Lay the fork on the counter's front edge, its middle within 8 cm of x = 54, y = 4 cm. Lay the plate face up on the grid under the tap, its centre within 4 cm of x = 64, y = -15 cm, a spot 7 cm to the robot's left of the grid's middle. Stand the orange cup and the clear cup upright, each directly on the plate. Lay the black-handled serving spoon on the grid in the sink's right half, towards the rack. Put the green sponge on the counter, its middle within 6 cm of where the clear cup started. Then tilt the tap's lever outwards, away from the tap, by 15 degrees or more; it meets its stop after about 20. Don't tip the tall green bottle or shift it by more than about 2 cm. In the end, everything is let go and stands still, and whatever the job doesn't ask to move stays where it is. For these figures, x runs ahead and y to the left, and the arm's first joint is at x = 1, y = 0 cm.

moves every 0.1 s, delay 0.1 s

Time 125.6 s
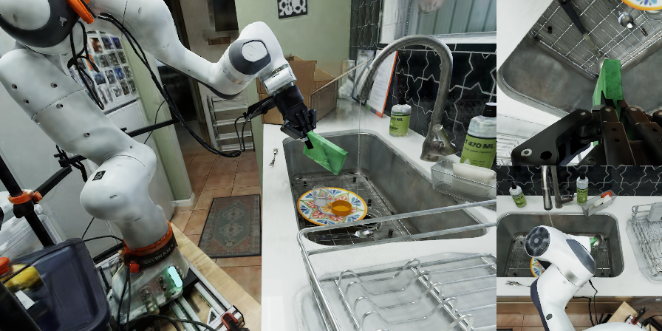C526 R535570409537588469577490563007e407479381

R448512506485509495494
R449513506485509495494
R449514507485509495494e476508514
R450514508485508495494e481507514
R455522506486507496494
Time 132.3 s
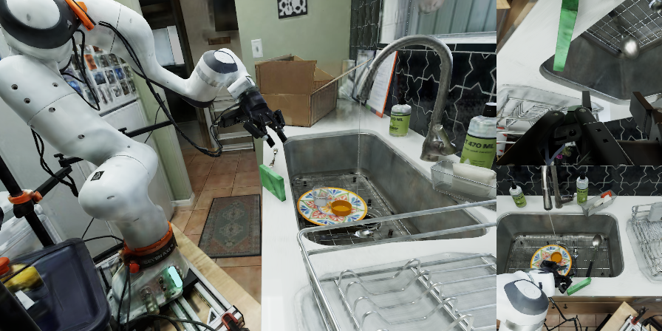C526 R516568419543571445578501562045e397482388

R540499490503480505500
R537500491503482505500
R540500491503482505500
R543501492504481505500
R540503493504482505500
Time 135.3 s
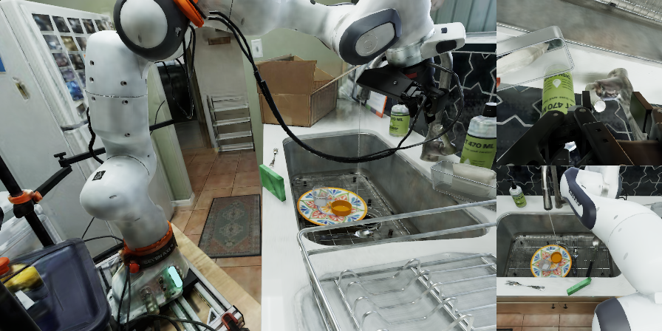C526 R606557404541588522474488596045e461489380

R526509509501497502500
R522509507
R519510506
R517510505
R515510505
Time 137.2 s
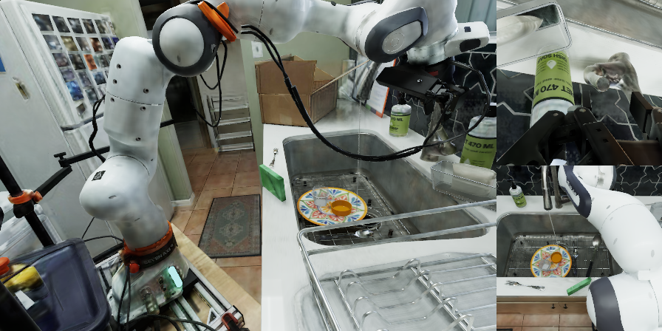C526 R617558407540588524472487595045e472497381

R502506501
R501503501
R501502501
hold
R501502501
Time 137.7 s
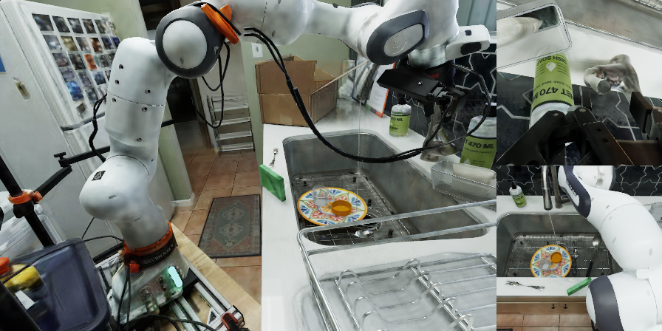C526 R618560408539589525472486595045e473498381

R500502500
R500502500
R500502500
R500502500
R500502500
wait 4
R506513503
R511526507500499499500
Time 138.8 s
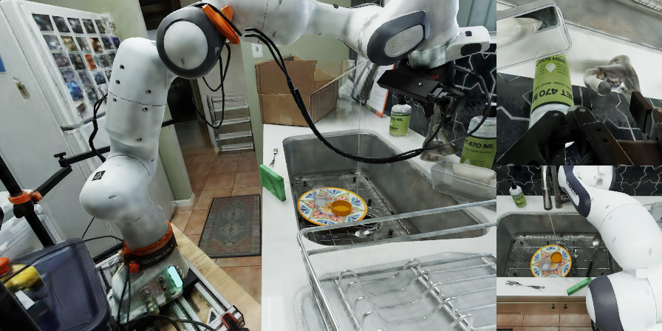C526 R618560408539589525472486595045e474498381

R516536508
R521540507500499497500
R521530497500499497500
R519517488500500497500
R516506481500500497500
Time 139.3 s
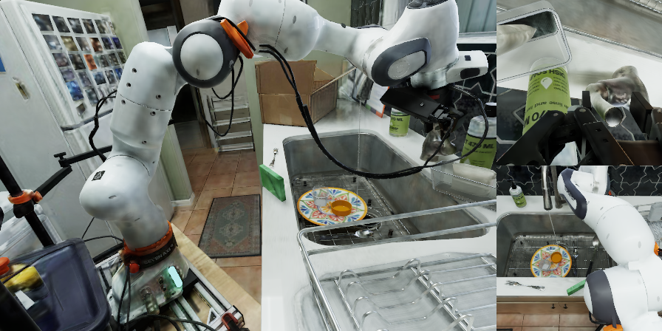C526 R622573409538589525471486595045e479503382

R514500479500500497500
R513499480501500497500
R512501483
R511504485
R511505486
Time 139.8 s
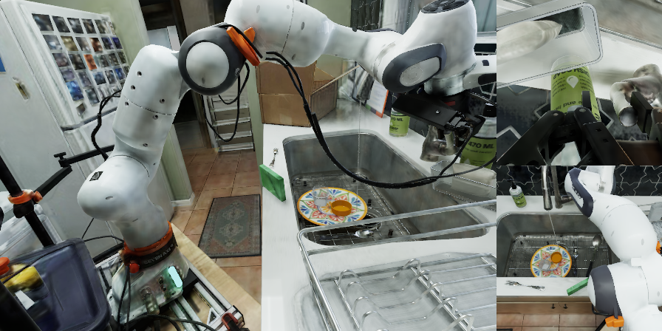C526 R626575401539589524471487595045e482506379

R510504490
R508503492
R507502495
R505502498
R497489499
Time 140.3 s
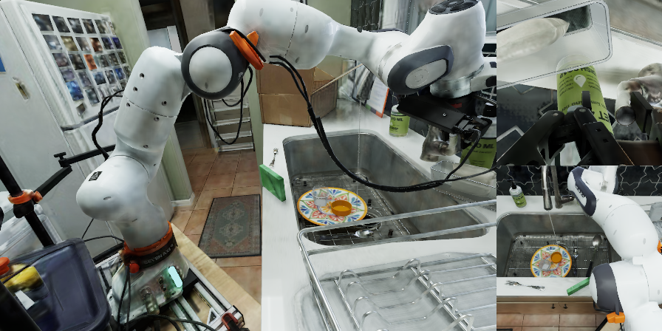C526 R627575400539589525470486595045e483507378

R489475500
R480456495
R470439489
R470450490
R473469492
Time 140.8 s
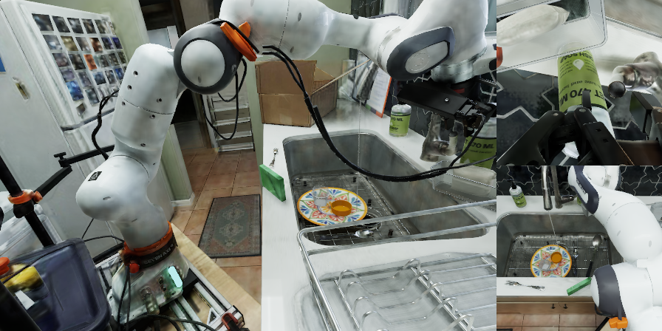C526 R626564399541588525470487594045e480504378

R479490497
R485503500
R488506501
R490504500
R491501499
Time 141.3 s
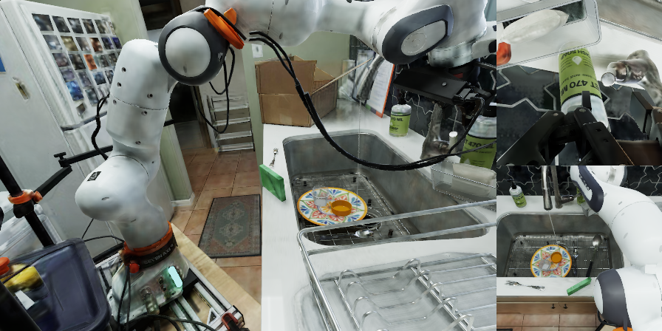C526 R622559397540588525470486594045e476500377

R491500499
R492499499
R492499499
R492499499
R492499499
R492499499
R492499499
R493498500
R496498500
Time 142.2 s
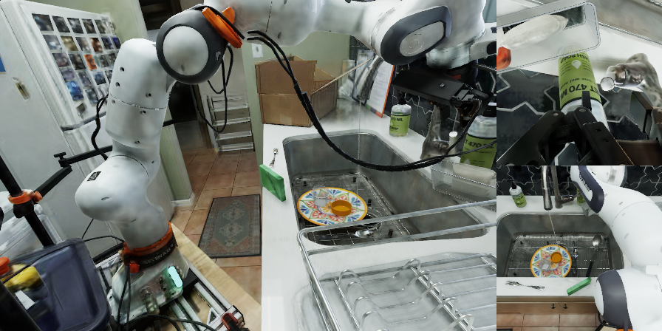C526 R621559397539588525470486594045e475499377

R498499500
hold
hold
hold
hold
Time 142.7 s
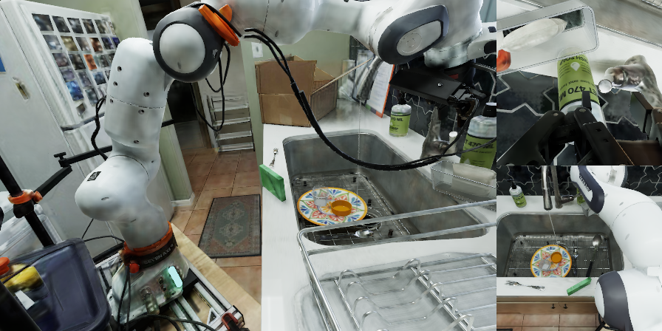C526 R620559397539588525470486594045e474498377

hold
hold
hold
hold
hold
